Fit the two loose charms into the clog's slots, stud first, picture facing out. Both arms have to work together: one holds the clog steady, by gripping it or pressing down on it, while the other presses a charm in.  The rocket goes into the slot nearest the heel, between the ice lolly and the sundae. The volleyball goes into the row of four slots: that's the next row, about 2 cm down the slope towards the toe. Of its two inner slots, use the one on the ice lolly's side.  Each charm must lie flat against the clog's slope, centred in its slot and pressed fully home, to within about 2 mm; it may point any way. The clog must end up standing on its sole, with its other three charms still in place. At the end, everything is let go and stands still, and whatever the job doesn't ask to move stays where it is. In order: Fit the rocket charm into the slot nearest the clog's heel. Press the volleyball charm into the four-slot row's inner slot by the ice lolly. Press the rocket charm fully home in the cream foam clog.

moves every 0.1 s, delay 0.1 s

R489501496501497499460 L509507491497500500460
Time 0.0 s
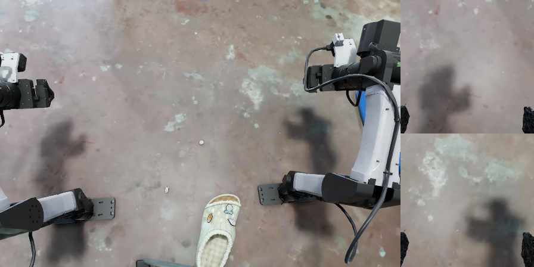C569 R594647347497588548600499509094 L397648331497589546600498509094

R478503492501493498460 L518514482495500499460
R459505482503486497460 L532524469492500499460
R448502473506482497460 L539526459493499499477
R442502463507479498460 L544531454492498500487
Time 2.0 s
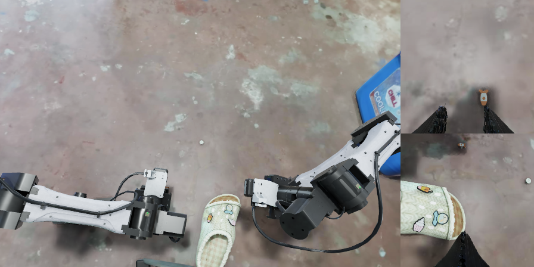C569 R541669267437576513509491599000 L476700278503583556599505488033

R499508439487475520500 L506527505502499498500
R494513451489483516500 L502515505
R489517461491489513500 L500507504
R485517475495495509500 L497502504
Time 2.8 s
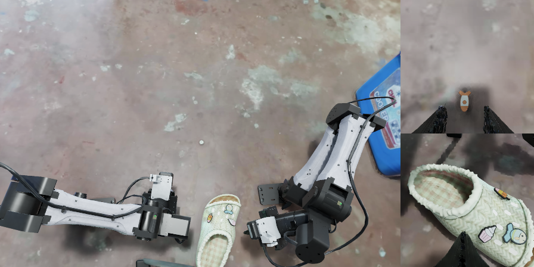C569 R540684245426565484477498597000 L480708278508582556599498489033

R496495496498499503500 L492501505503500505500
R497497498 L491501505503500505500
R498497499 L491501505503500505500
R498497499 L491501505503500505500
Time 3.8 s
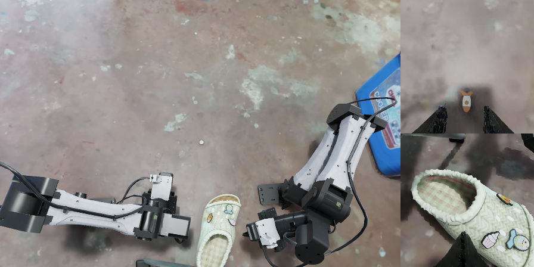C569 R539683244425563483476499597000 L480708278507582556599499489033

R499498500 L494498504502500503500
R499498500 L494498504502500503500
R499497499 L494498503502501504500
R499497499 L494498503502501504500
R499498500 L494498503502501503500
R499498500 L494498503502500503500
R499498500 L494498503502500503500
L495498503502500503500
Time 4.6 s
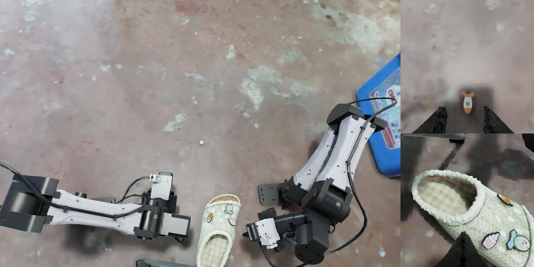C569 R539683244424563482476499597000 L480708278507582556599499489033

L495498503502500503500
L495498503502500503500
L495498503502500503500
L499507503501500502500
L503516503500500500500
L505521504
L508522504499501498500
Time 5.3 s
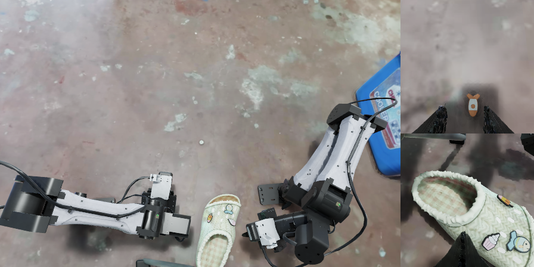C569 R539683244424563482476499597000 L478711279503582557599503490033

L510516503499501497500
L511511501499501496500
L510507500499501496500
L509505500499501496500
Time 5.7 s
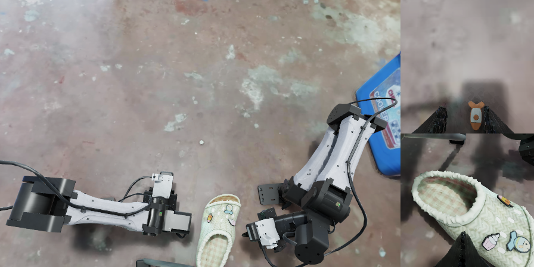C569 R539683244424563482476499597000 L479716280503582557599504490033

L507503500499501497500
L506502500
L506502499
L505502499
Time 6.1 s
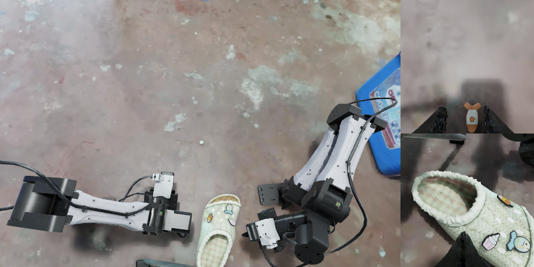C569 R539683244424563482476499597000 L479717280504582557599503489033

L505502499
L505502499
L505502499
L505502499
L505501499
L504501499
L503501499
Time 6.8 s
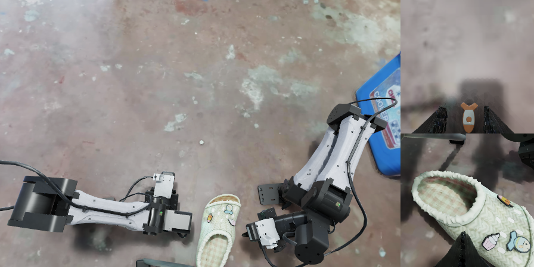C569 R539683244424563482476499597000 L480717280505582556599502489033

L502501500
hold
hold
hold
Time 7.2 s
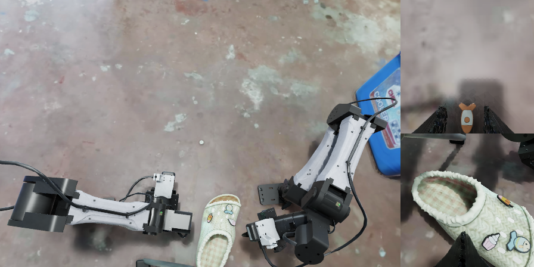C569 R539683244424563482476499597000 L480717280505582556599501489033

hold
L501500499499500499467
L501500499499500499467
L500500499500500500489
L500500499500500500489
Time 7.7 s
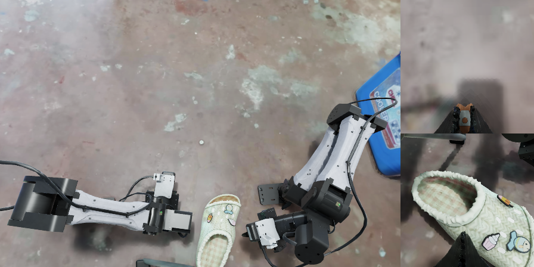C569 R539683244424563482476499597000 L480717280505582556599501489011

L500500499499500500489
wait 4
R497504499 L504483498499500498490
R493508498 L507467497
R490512497 L517455491491506497490
R489511494 L526447485483511496490
R485513490 L538459478475521495490
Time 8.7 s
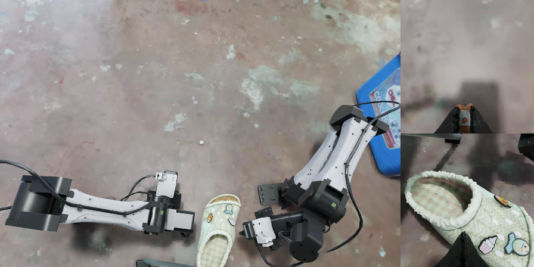C569 R537686245424563484479499598000 L484711279508584553599499487011

R482514488 L545476472471529495490
R481514488499497500500 L554483467470538491490
R483510488498497500500 L565480463471543483490
R489507488498496500500 L576468464475547474490
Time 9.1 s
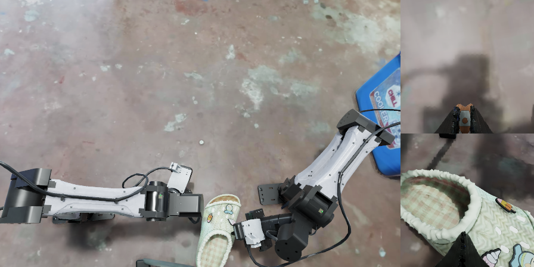C569 R531692244424564486480497598000 L495705275520594527594490466011

R494507489499496499500 L580460465479549468490
R498508492499497498500 L579450469485550463490
R500507495500498498500 L576442472490550458490
R502507497500498498500 L569437475495549456490
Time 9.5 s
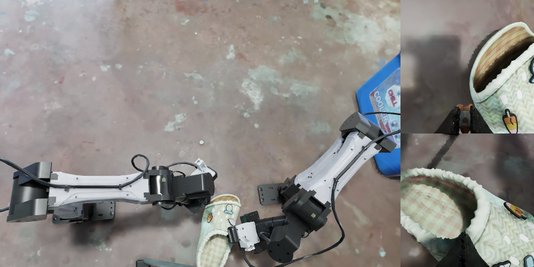C569 R529694243426565485478497598000 L513699270545589495568462437011

R503509498501498497500 L562434477498547455490
R503509498501498497500 L549450477499539463490
R504509498501498497500 L537467476500533471490
R502504497500498498500 L518494476499521486490
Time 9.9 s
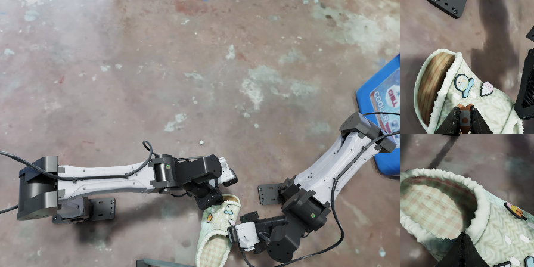C569 R529694242425565485478497598000 L526690267562573471527445421011

R500499496499498499500 L505513478497512498490
R501500496 L503508483497507499490
R501500497 L503503485497505498490
R501500497 L505496486497505496490
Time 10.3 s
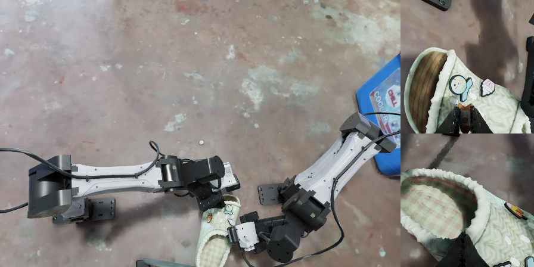C569 R529694242425565485478498597000 L527695265560573466520445419011

R501500497 L506492487497505495490
R501500496 L507491487497505495490
R501500497 L507491487497505495490
R501500497 L507491487497505495490
R501500497 L507491487497505495490
R501500497 L507491487497505495490
R501500497 L507491489498504495490
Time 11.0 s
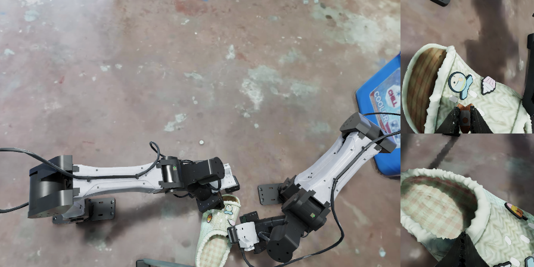C569 R529694242425565485478497597000 L526695263559573465520445419011

R501500497 L506492493498503496490
R501500497 L505493497499502497490
R501500498 L504494499500501497490
R500500498 L504494500
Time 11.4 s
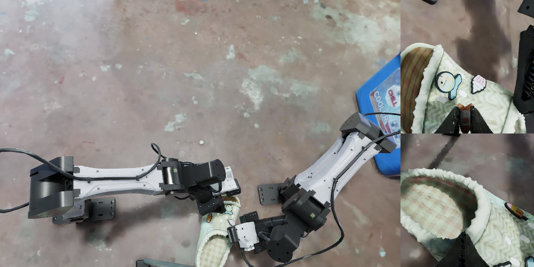C569 R529694242425565485478497597000 L527695261559571462517443420011

R501500498 L504494500
R501500497 L504494500
R501500498 L504494500
R501500498 L504495500
R500500498 L503495500
R501500498 L502496500
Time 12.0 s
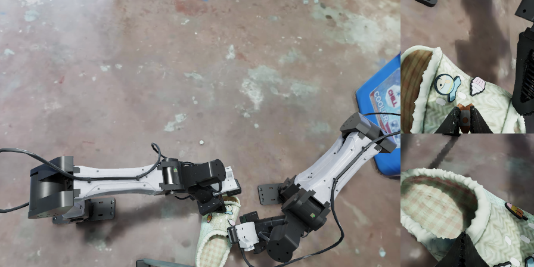C569 R529695242425565484477498597000 L528694261560571462516443419011

R501500498 L502496500
R501500498 L502496500
R501500498 L502497500
R501500498 L502497500
R501500498 L502497500
R500500498 L502497500
L501497500
L501497500
L501497500
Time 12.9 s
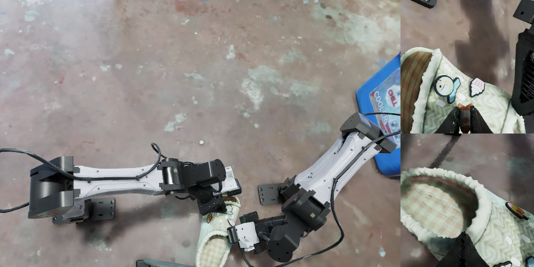C569 R529695242426565484477498597000 L528694261560570462515443419011

L501497500
L501497500
R500498500 L501497500
R499497500 L501497500
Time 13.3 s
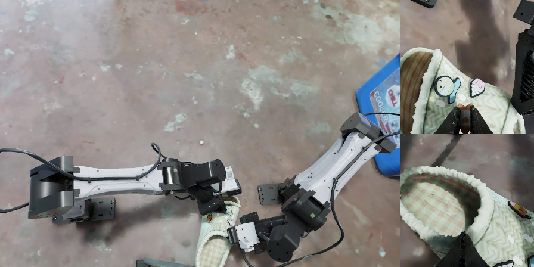C569 R530695242426565483476499597000 L528694261560570462515443419011

R499498501 L501497500
R499498501 L501497500
R499499502 L500504495501501501490
R500501502501501500500 L499510490502502503490
R500501502 L498515487503502504490
R500501502 L498518488504501505490
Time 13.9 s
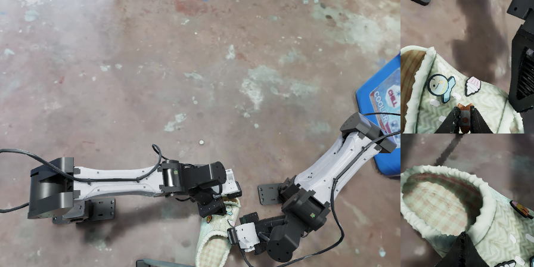C569 R530695241427566482476499597000 L528694258559570460513443419011

R500500503 L498519494504500505490
R500500503 L498518500504498504490
R500500503 L498515504504497504490
R500501503 L498514506504497504490
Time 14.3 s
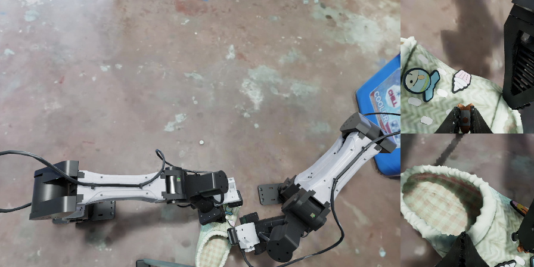C569 R530695241427566482475499597000 L527696254556571459511444418011

R500501503 L498514505504497504490
R500501503 L498514506503497504490
R500501503 L498513506503497504490
R500501503 L497513506503497503490
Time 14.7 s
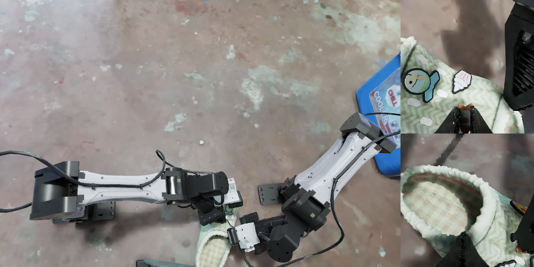C569 R530695241427566482475499597000 L528697254556572459512444418011

R500501503 L498512506503497503490
R500501503 L498512506503497503490
R500501503 L497512506503497503490
R500501503 L497512506503497504490
R500501503 L497512506503497504490
R500501503 L497512506503497503490
R500501503 L497512506503497504490
R500501502 L497512506503497504490
R500501502 L497512506503497504490
R499500503 L497511505503498503490
R499500503 L498509504503498502490
R499500502 L498510504502498502490
L497511505503498503490
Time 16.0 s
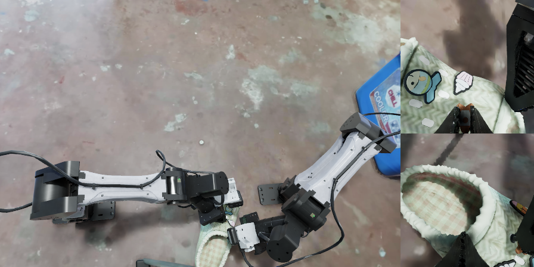C569 R530695241427566482476499597000 L528697254556572460512445418011

L497511505503498503490
R499499502 L497512505503498503490
R499499502 L496512505502498503490
R499499502 L496511504502498503490
L496511504502498503490
L496511504502498503490
L496511504502498503490
L496511504502498503490
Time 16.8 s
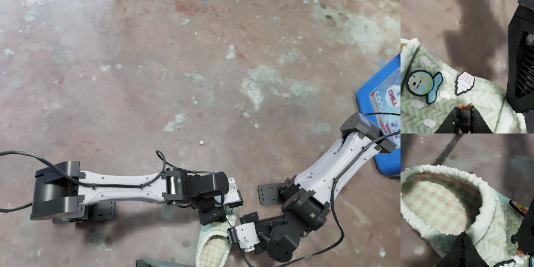C569 R530695241427566482476499597000 L528697254557572461512445417011

L496511503502498503490
L496510502501499503490
L497507501
L498504500
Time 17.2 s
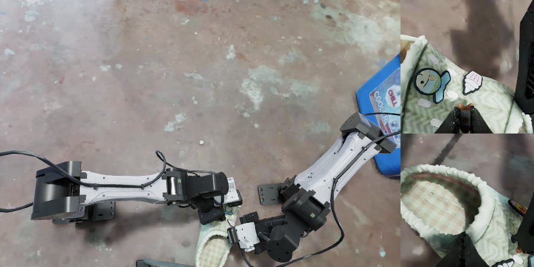C569 R530695242427566483476498597000 L527699255556574462514447417011

L498503500
L498503500
L498503500
L498503500
L498502500
L498502500
hold
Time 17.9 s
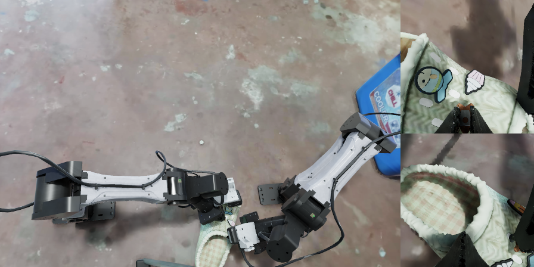C569 R530695242427566483476498597000 L527700255555574463515447416011

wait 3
R501502500501500500500
R502504500501500499500 L499502500
R501504501 L499503499
R501503501 L499503498500500501490
R500501501 L500502498
R500499500499500501500 L500502498
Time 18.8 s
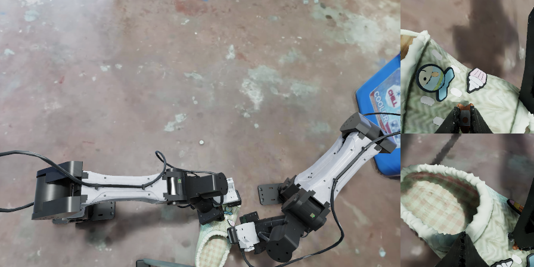C569 R530695242427566484476498597000 L527700255555575463515447416011

R500498500 L500502498
L500502499
L500502498
L500502499
L500501499
L500501498
hold
L500501498
L500501499
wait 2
L500501499
hold
R500503501501500499500 L500501499499499501490
R501505501 L500500500
R501505501 L500500500
R501505501 L499501500
R500503501
R500501500500500500500 L500498501
L500498501
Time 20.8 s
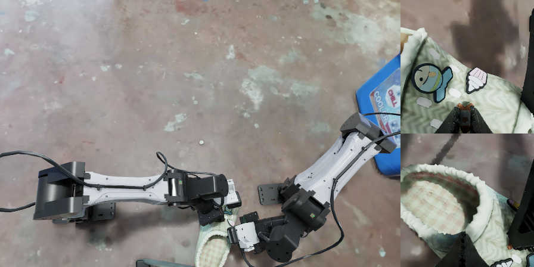C569 R530695242426566484476498597000 L527701255554575462515447416011

L500498501
L500498501
L500498501
L500498501
L500498501
L500498501
hold
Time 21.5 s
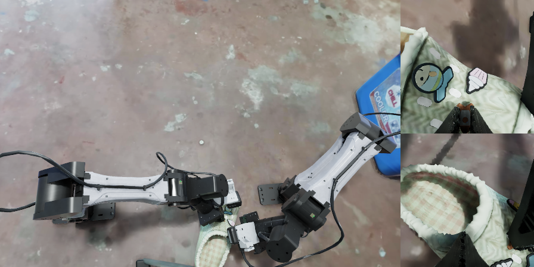C569 R530695242426566484476498597000 L527701255554575462516447417011

L500498501
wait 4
R502506501502500498500 L499500500
R504511502503499496500
R504511503503500496500 L497505498499500502490
R504510503503500496500 L494508496499501504490
R504509502502499497500 L494508496499501503490
R504508502502499497500 L495508496499501503490
R502503501501500498500 L497504498500500502490
R501499499500500500500 L500499500500500500490
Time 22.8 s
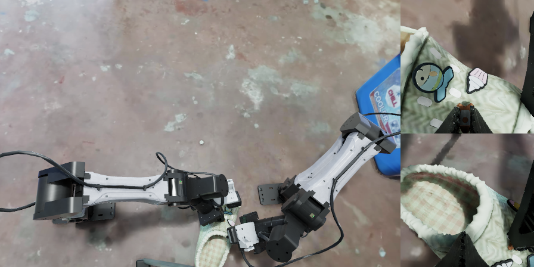C569 R529695242426565484477498597000 L527701255554575462516447417011

hold
hold
hold
hold
R502505502502500497500 L500501499
R504511503503499496500 L499502499
R504510503503499496500 L496507496500501502490
R504509502502499496500 L492513493499502505490
R504508502502499496500 L492513493499502505490
R505508502502499496500 L492513493499502505490
R503503501501499498500 L496507497500501502490
R500498499499500500500 L500501500500500500490
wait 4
R501503501501500498500 L500501499500500500514
R503506502502500497500 L500501499500500500513
R503506502502500497500 L500501500500500500511
R503505501
